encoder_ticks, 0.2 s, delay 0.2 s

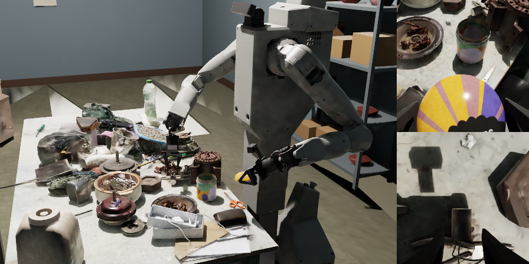R joints -36 -47 70 107 -28 -49 23, 457 -49 65, 15 44 -88, 95 -30 1, 39. L joints -43 10 33 -130 -6 15 76, 260 311 162, 50 -65 -57, -78 -62 1, 87. Camera 967 1698 912, -32 -88 -34, -94 34 0
1643,1513,2844,3268,1733,1490,2315,39,1557,2157,2427,572,1985,2219,2908,87

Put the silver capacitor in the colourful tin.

1634,1512,2861,3268,1707,1486,2288,39,1557,2157,2427,572,1985,2219,2908,46
